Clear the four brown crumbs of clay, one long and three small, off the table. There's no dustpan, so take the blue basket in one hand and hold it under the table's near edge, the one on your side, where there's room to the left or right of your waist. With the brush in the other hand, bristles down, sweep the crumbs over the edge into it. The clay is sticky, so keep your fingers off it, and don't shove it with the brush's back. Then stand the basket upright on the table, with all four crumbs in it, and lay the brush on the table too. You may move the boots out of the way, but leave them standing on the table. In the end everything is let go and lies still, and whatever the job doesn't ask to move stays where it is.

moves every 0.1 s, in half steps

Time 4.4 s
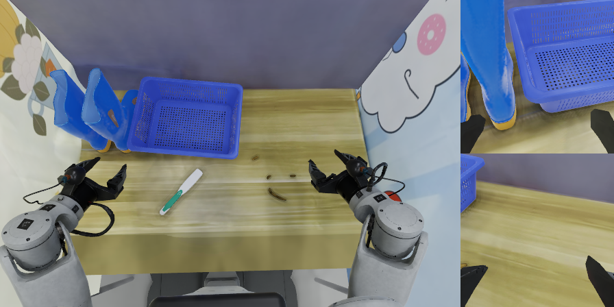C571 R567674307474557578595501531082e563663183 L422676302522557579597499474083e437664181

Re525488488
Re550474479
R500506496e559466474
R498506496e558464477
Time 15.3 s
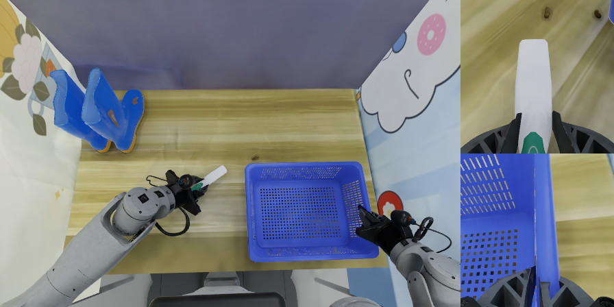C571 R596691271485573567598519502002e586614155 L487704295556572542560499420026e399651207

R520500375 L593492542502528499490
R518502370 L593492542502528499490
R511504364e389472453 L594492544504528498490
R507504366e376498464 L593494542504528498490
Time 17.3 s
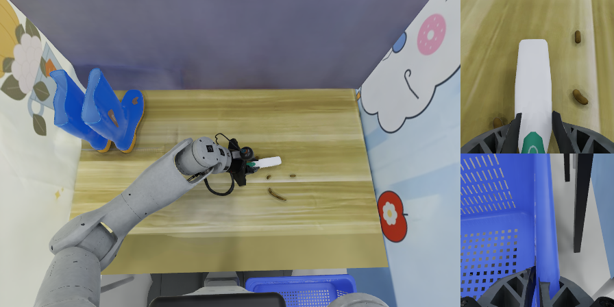C571 R598735194485573567598519502002e548633150 L528709310569571515520500402026e423656247

R502522550
R499506558
R500498564
R499500563
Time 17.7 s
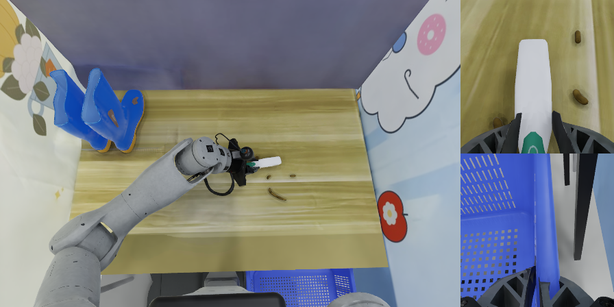C571 R598736206485573566598519501002e549636151 L528709310569571515520500402026e423656247

R498500538
R497500512
hold
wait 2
L499508498
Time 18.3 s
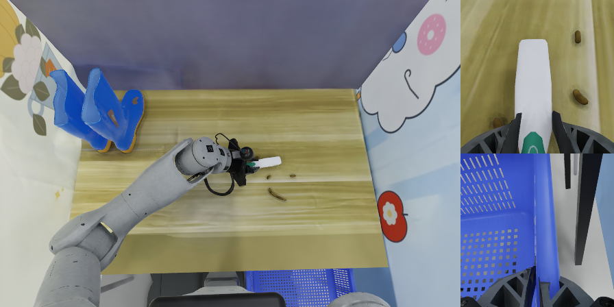C571 R598736209485573567598519502002e549637152 L528710310569571515520501402026e423656247

L500518496
L501518493
L502514490
L502508490498502501490
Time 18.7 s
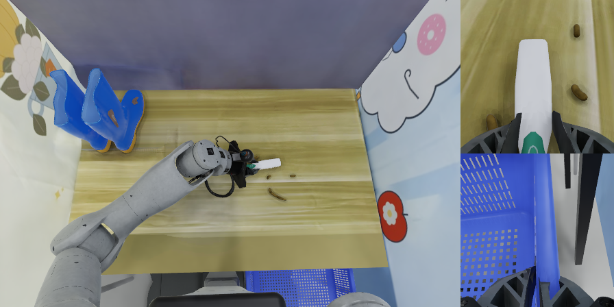C571 R598737209485573567598519502002e549637152 L528712309569571514520500402026e424657247

L502508486
L503506483
L503506479499502498490
L502508472
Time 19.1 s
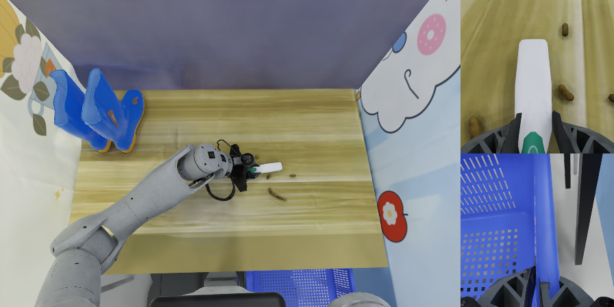C571 R598737209485573567598519502002e549637152 L529713306570570513519500402026e423658245

L502510468
L504510463
L503510459
L502508457499496503490
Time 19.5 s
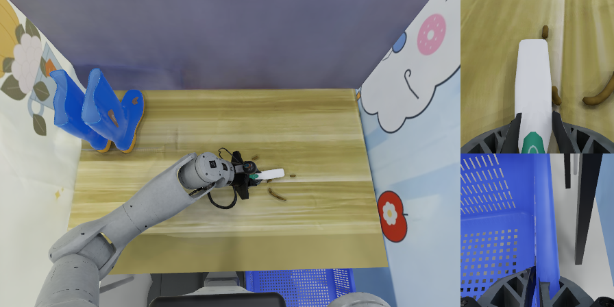C571 R598737209485573567598519502002e549637152 L530713300570570515519501402026e422659242

L503510454499494503490
L505508451496494502490
L504510454496494502490
L504506454496494500490
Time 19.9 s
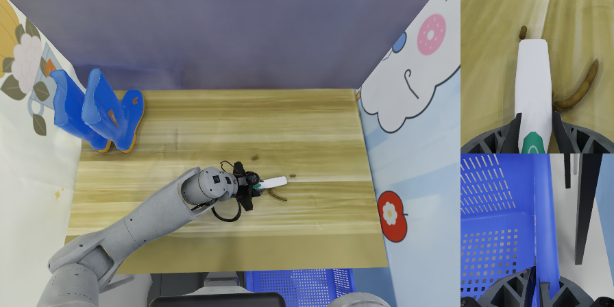C571 R598737209485573567598519502002e549637152 L532713293569570518524501403026e421662235

L504504452496492502490
L505506451498490501490
L510504451497490499490
L510506451496488500490
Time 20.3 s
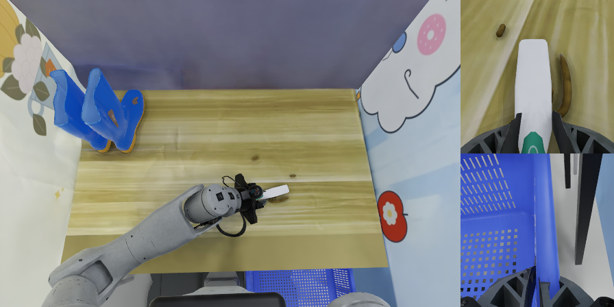C571 R598737209485573567598519502002e549637152 L533713285567571523531501405026e422664227

L512506450497486499490
L514504447497488499490
L516506446496490500490
L518506449
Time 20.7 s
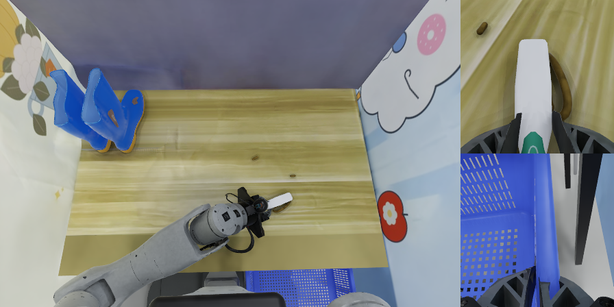C571 R598737209485573567598519502002e549637152 L536713276565570529539501408026e424667218

L516508450
L513508454498508501490
L513506454496514502490
L511506457497520504490
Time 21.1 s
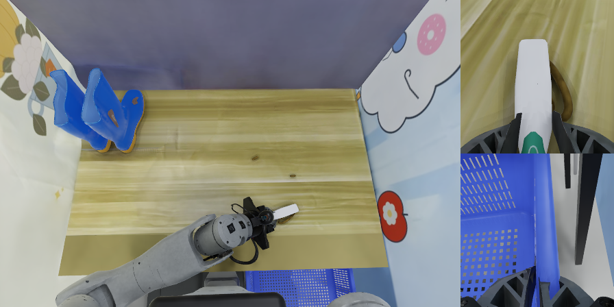C571 R598737209485573567598519502002e549637152 L540713268567570524533500406026e425667217

L510504460499522503490
L506506462501522502490
L504508463500522500490
L503508461499520503490
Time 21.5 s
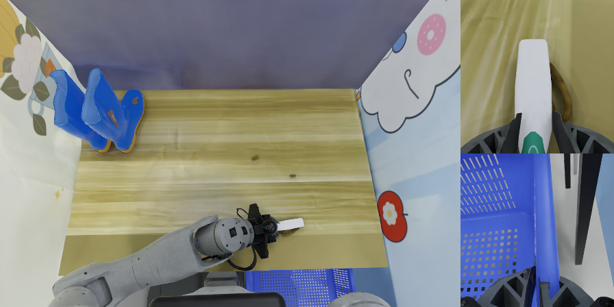C571 R598737209485573567598519502002e549637152 L543713260570570513518500402026e422666221

L502506462499518503490
L501504455499518503490
L499506456499516503490
L500506453498518501490
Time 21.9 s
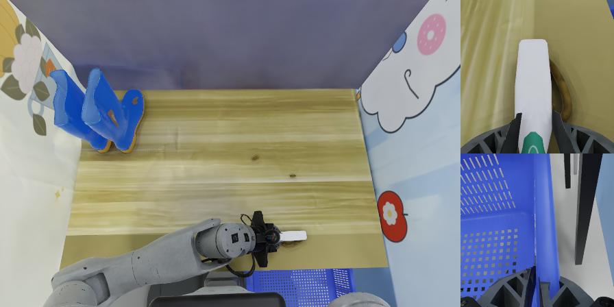C571 R598737209485573567598519502002e549637152 L544713252571570504506500400026e421665225

L497508453498522501490
L495508456499526503490
L494506461500528504490
L491508462502532504490
